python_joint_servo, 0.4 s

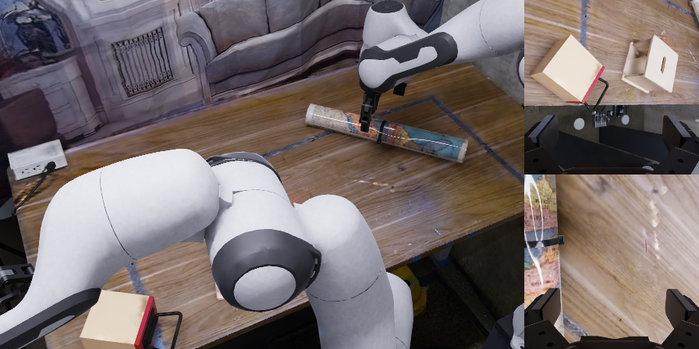R joints 4 20 3 -112 -3 133 101, 617 -178 168, 3 -2 -100, -68 73 -4, 83. L joints 48 20 28 -88 -36 72 24, 299 694 366, 29 -61 -73, 0 -77 64, 83. Camera -324 591 1178, 62 -31 -72, -44 -90 0
right.servo_j([0.078, 0.347, 0.048, -1.954, -0.057, 2.325, 1.763])
right.gripper.move(0.083)
left.servo_j([0.831, 0.345, 0.483, -1.537, -0.633, 1.250, 0.421])
left.gripper.move(0.083)

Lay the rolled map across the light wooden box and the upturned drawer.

right.servo_j([-0.003, 0.401, 0.034, -1.899, -0.005, 2.296, 1.644])
